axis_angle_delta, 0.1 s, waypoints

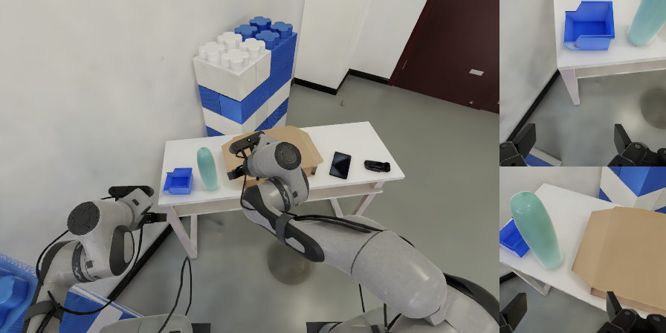R 509 41 1001, 52 34 -78, 53 -85 -2, 88. L 348 366 934, 46 0 -89, 1 -100 0, 88. Camera -54 8 1706, 63 1 -78, -1 -100 -1

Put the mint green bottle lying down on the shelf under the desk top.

right position: 3.0 6.0 1.0; rotation: 0.04 -0.41 0.91 3.8
